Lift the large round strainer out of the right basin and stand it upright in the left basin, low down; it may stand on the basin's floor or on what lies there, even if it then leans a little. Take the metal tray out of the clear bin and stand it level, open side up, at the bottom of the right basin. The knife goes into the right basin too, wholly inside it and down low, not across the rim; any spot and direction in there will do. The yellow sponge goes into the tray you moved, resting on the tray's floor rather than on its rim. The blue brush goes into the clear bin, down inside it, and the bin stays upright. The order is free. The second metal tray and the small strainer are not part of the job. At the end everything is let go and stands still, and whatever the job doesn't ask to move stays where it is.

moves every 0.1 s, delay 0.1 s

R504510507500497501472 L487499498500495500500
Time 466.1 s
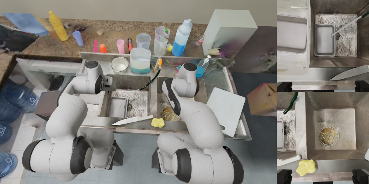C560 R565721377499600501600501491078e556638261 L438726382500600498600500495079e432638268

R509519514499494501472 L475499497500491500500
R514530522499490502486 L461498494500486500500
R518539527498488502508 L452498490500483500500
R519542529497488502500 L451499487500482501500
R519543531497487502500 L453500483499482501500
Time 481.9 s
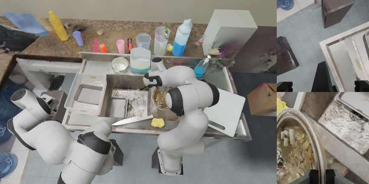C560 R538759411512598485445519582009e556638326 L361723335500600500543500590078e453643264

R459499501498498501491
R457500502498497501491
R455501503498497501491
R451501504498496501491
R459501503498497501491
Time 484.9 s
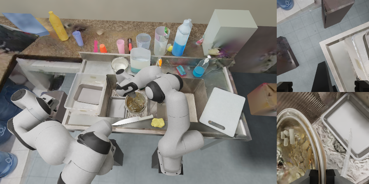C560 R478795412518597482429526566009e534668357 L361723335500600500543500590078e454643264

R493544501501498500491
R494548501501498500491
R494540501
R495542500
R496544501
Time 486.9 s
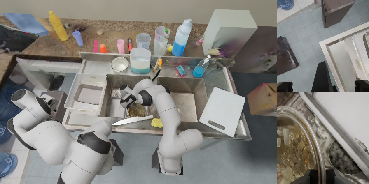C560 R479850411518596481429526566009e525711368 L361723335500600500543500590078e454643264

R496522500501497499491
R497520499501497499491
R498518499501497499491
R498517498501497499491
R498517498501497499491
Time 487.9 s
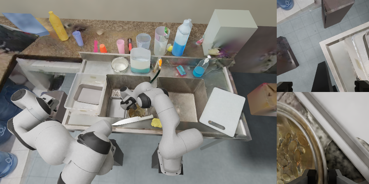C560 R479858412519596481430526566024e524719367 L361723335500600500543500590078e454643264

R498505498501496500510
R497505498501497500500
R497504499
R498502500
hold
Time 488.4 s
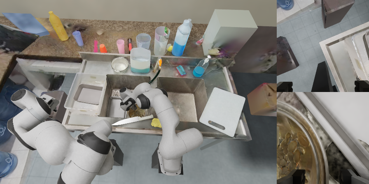C560 R479859411520597483428526564043e523720366 L361723335500600500543500590078e454643264

hold
hold
hold
hold
hold
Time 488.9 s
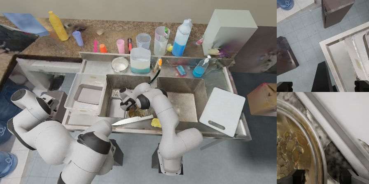C560 R479859412520597484428526564043e522720366 L361723335500600500543500590078e454643264

hold
hold
R498487501
R496475503
R494459503
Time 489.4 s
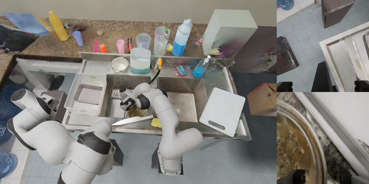C560 R478859412519597483428525565043e522719366 L361723335500600500543500590078e454643264

R494445502
R496429496
R500417491497500498500
R503410487496500498500
R507429485496500497500
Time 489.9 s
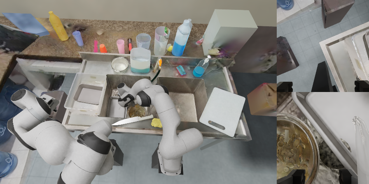C560 R474842416517597485427523565043e523707366 L361723335500600500543500590078e454643264

R508429483497500497500
R508429482497500497500
R506422482497500498500
R504415484498505500535
R503410485498510501535
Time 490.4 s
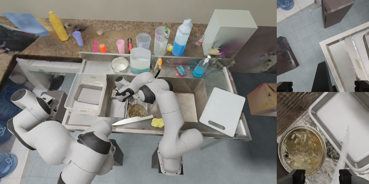C560 R472818415517597484427523565050e526687364 L361723335500600500543500590078e454643264

R503409486499515503521
R503410485499518503500
R502412485499519503500
R501414484499520503500
R495417483499521504500
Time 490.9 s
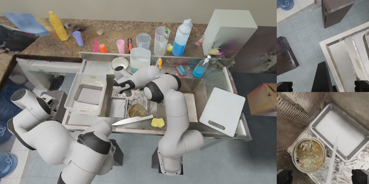C560 R468788416506598481439518577076e533668356 L361723335500600500543500590078e454643264

R491419482500522504500
R481426480500524504500
R473432478500525504500
R468447476499523504500
R466461476499521503500
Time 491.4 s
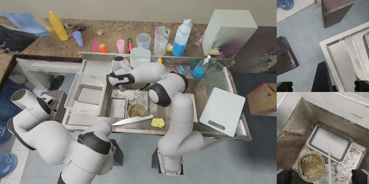C560 R458760414490598482461512591076e537655347 L361723335500600500543500590078e454643264

R466472477499519502500
R477484482499513501500
R473490484500513501500
R468492486500513502500
R460492485500515503500
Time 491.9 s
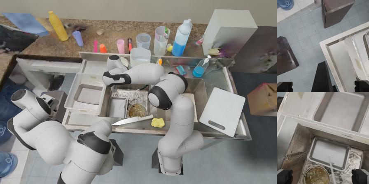C560 R446751408482597484478512597076e535652342 L361723335500600500543500590078e454643264

R466493487500512502500
R463497487500511502500
R460500488500512503500
R454503489500513503500
R463505491499511502500
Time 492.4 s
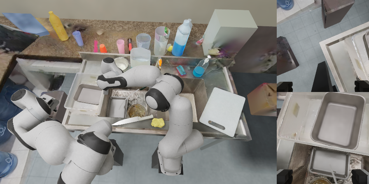C560 R433748404475596488491510599076e531652341 L361723335500600500543500590078e454643264

R461506491499511502500
R459506492500512502500
R454505492500513503500
R463505493500510502500
R461509493501511502500
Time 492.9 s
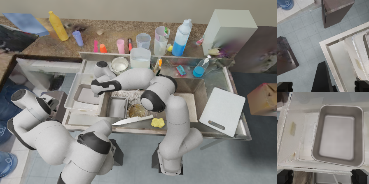C560 R419749399469595491504511599076e525656342 L361723335500600500543500590078e454643264

R460513495501512502500
R458516496501513502500
R465515496501510501500
R472519499501506500500
R479520502501504499500
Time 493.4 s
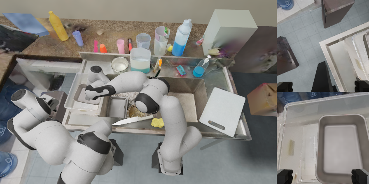C560 R406753395464593494516512598076e518661342 L361723335500600500543500590078e454643264

R484521504502503499500
R487519504
R488517503
R489514501
R489511501
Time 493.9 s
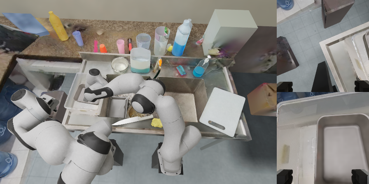C560 R402759396463593495518512598076e513666343 L361723335500600500543500590078e454643264

R490510501
R490510501
R491510501
R493508501
R494506500
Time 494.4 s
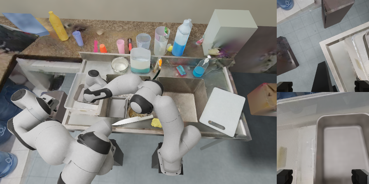C560 R400762396463593495518512598076e512669344 L361723335500600500543500590078e454643264

R495503500
R496502500
R497501500
R497502500
R497502499
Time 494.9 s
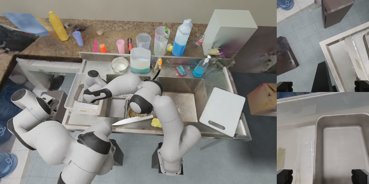C560 R399763396464593496518511598076e511670344 L361723335500600500543500590078e454643264

R498502499
hold
hold
hold
hold
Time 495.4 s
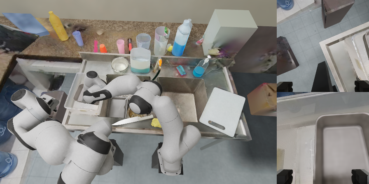C560 R398764396465593497519510598076e510671344 L361723335500600500543500590078e454643264

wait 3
R495512499
R491524498
R486537499499501500500
R482545500
R484535502
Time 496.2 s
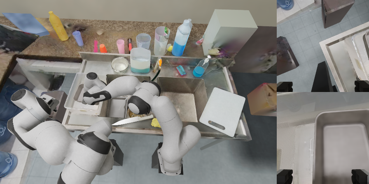C560 R397769395465594496519511598076e508674345 L361723335500600500543500590078e454643264

R484532504
R485527506
R486524507
R489517506
R490516505
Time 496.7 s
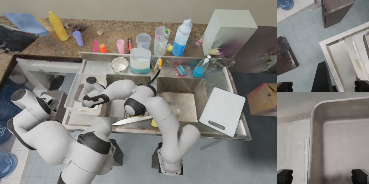C560 R393781395465594496519511597076e503684346 L361723335500600500543500590078e454643264

R491514504
R491512504
R492511503
R493510503
R493510503
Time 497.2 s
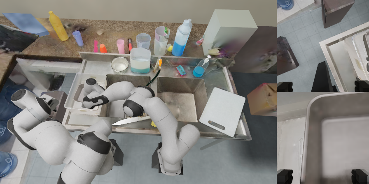C560 R391787396465594496519511597076e501690347 L361723335500600500543500590078e454643264

R494510503
R494509503
R495507503
R496504502
R497501502
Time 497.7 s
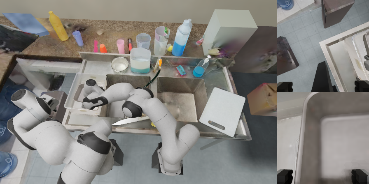C560 R389790396465594496520511597076e500693347 L361723335500600500543500590078e454643264

R498500502
R498499502
R498499501
hold
hold
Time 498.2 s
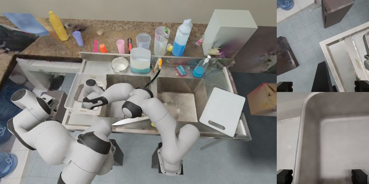C560 R389790397465594496520511597076e500694347 L361723335500600500543500590078e454643264

hold
hold
R500500500500500500460
R500499501500500500460
R500498500500500500460
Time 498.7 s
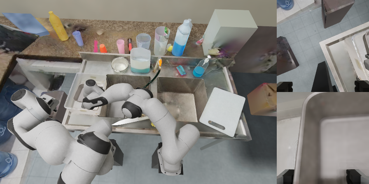C560 R389790396465594497520511597051e499694346 L361723335500600500543500590078e454643264

R501497500500500500460
R501497501500500500482
R501497500500500500489
R502498498499500500490
R503499497499500499490
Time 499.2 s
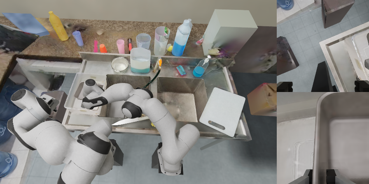C560 R388789397464593498519510598010e499694346 L361723335500600500543500590078e454643264

R503499497
R503498497
R503497497
R503497496
R505492497502498499490
R506488497505495498491
R508477498507493497491
R510469498508492497492
R512457497506494497493
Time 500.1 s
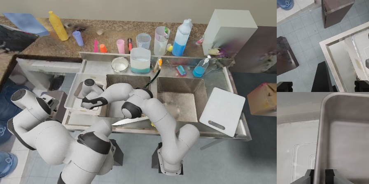C560 R387786399464593502516504599007e499692346 L361723335500600500543500590078e454643264

R513449495503495497494
R514444494501496497500
R515441492500496497500
R515433492499497497500
R516428492499498497496
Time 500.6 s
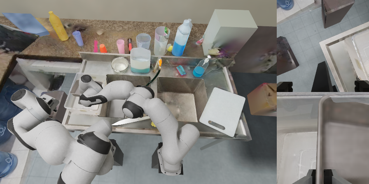C560 R386770400464593506513499599004e501684344 L361723335500600500543500590078e454643264

R516423491498498498496
R516422490497498498496
R516443488496499498496
R515465488496499498496
R513485488496499499496
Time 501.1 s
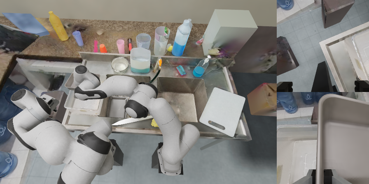C560 R387746401465593507512497599004e505673340 L361723335500600500543500590078e454643264

R512496488496499499496
R511498489496499499496
R510496490496499499496
R510493492497499500496
R509493494
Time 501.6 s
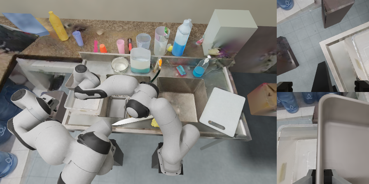C560 R388745399466594505513499599004e506671340 L361723335500600500543500590078e454643264

R507495495
R504498497
R501501498
R499503500
R498503501
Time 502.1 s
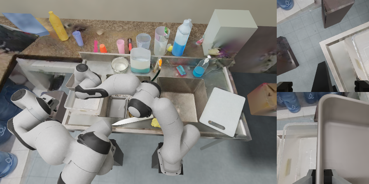C560 R391743398466594504512500599004e508667339 L361723335500600500543500590078e454643264

R497502502
R497501503
R497501503
R497501503
R497501503
R497501503
R510501502
R524500502
R538500501
R550499497501500500496
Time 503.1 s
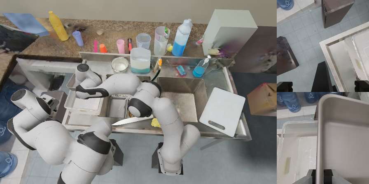C560 R393744399466594503511501599004e510666340 L361723335500600500543500590078e454643264

R557497493
R546495489
R547494486502499499496
R548494485
R553495486
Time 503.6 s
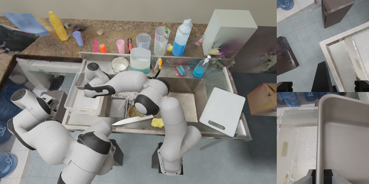C560 R407745401466594503511501599004e518658339 L361723335500600500543500590078e454643264

R546496488503500500496
R548496489503500500496
R550495488503500500496
R554495487
R545495488
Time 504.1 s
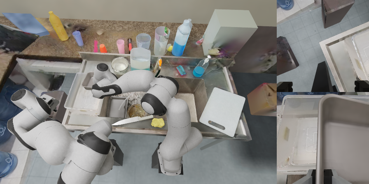C560 R422745400466594504510500599004e527651336 L361723335500600500543500590078e454643264

R547495489503500499496
R548495489503500499496
R552496488503499500496
R544496489503500500496
R546496490503500500496
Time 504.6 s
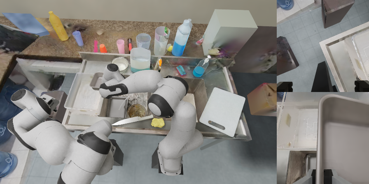C560 R438745400466594504510499600004e534645331 L361723335500600500543500590078e454643264

R547497490504500499496
R551497490504500499496
R543497490504500499496
R544497490504500499496
R546498490504500500496
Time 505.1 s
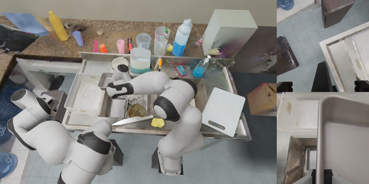C560 R453746400466594505509498600004e540640325 L361723335500600500543500590078e454643264

R550499490504500500496
R542498492503500499496
R543499492504500498496
R544499492504500499496
R548500491504500499496
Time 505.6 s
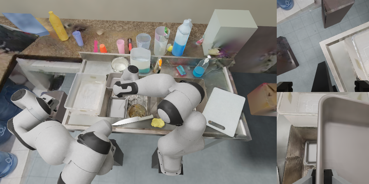C560 R468747400466594506509497600004e544637319 L361723335500600500543500590078e454643264

R540499492504500499496
R542499492504500498496
R544500492504500498496
R549501493504500499496
R541500494503501499496
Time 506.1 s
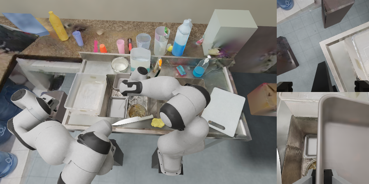C560 R482749399465594507508496600004e546635314 L361723335500600500543500590078e454643264

R543500494503501498496
R544500494503500498496
R548501493503500498496
R540499493
R541499493
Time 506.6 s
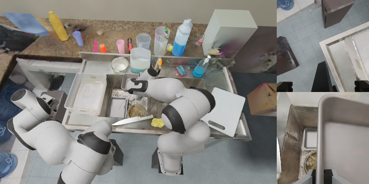C560 R498751399466594509508494599004e548633310 L361723335500600500543500590078e454643264

R542499492502499499496
R547500492
R539499492
R540499492
R541499492501499500496
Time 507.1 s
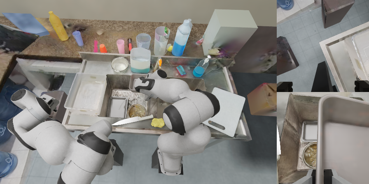C560 R513754399467594510508492599004e550633308 L361723335500600500543500590078e454643264

R545500491
R537499492
R538499492501500500496
R539500492
R543500492502499500496
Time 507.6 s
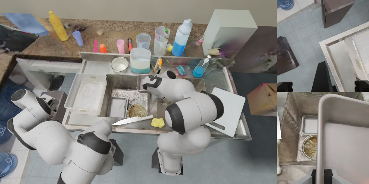C560 R528756399467594511508491599004e553632307 L361723335500600500543500590078e454643264

R535499492
R537499492
R538499492
R543500492
R535499493
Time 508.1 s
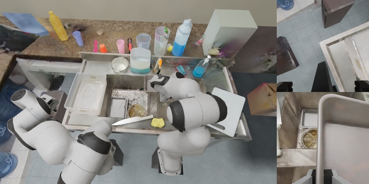C560 R543758399467594512507489599004e555632308 L361723335500600500543500590078e454643264

R537500493501499500496
R538502493
R543504493
R535503494
R537506495
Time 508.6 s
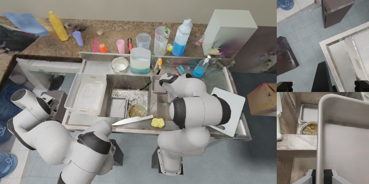C560 R558759398467593515508487599004e558632308 L361723335500600500543500590078e454643264

R538509496500498500496
R543511498
R535510500
R535516503
R534522506499497500496
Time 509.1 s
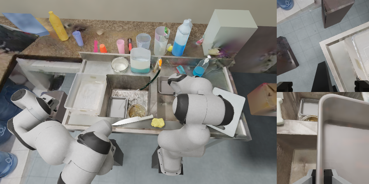C560 R572762397467593516508486599004e562633311 L361723335500600500543500590078e454643264

R536528507
R529524507
R525531509
R520537512
R519544514
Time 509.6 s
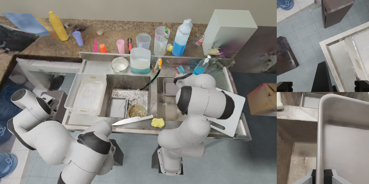C560 R582770397467593515506487599004e566636320 L361723335500600500543500590078e454643264

R515538512
R511542513
R506545514
R503549516
R501540514
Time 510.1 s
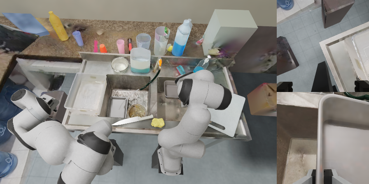C560 R586783400466593514506487599004e571643333 L361723335500600500543500590078e454643264

R500543515
R500545516
R500548517
R500541514
R500543514
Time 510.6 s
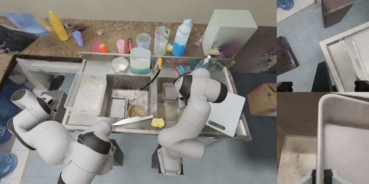C560 R585798403466593514505487599004e576653345 L361723335500600500543500590078e454643264

R500545514
R499549516
R499541514
R499544514
R499546514
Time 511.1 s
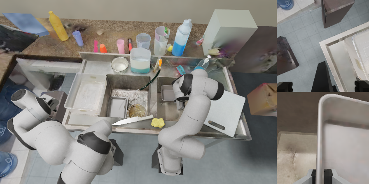C560 R584812406466593513505488599004e581664355 L361723335500600500543500590078e454643264

R499550516
R499541514
R499544514
R499546514
R498550515
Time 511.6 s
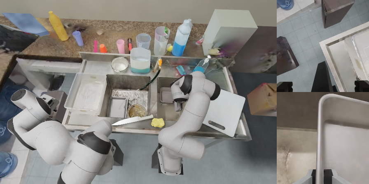C560 R583827409466593513505488599004e585677362 L361723335500600500543500590078e454643264

R499542513
R499545511
R499547511
R499548511
R499542510
